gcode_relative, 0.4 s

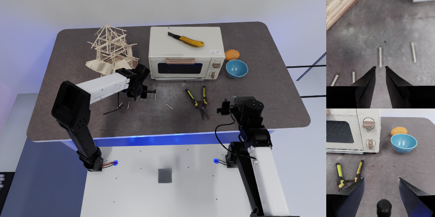R 230 -304 148, 88 0 -48, 0 -100 0, 55. L 327 116 61, 33 -4 -94, -12 -99 -1, 17. Camera -176 5 847, 47 -1 -88, -3 -100 -1

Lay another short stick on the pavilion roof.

T1 G91 G1 X0.0 Y0.0 Z0.0 A0.0 B0.0 C0.0 S56.4
T2 G91 G1 X12.2 Y-3.2 Z-34.6 A0.1 B0.2 C0.1 S17.5
